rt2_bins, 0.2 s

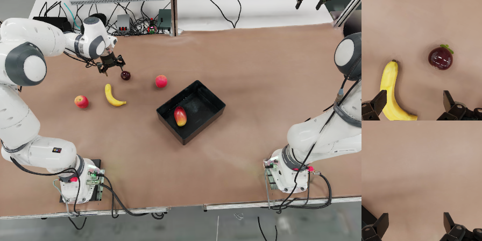R 579 -588 472, -5 2 -100, -6 -100 -2, 84. L 548 377 131, 1 1 -100, 40 -92 -1, 84. Camera -249 9 1076, 44 -1 -90, -4 -100 -1

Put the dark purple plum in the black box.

0 128 128 128 128 128 128 2 148 117 129 128 128 125 0
